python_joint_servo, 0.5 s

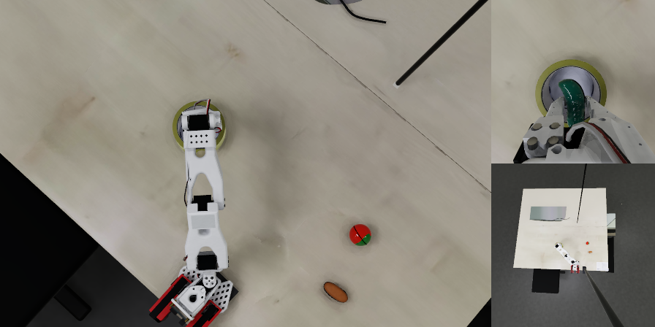R joints -47 39 -46 86 97, 190 212 68, 12 13 -98, 78 -63 1, 21. Camera 36 -53 1476, 11 11 -99, 69 -72 0
arm.servo_j([-0.820, 0.688, -0.802, 1.498, 1.690])
arm.gripper.move(0.021)

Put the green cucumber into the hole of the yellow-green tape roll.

arm.servo_j([-0.819, 0.713, -0.701, 1.387, 1.690])
arm.gripper.move(0.000)
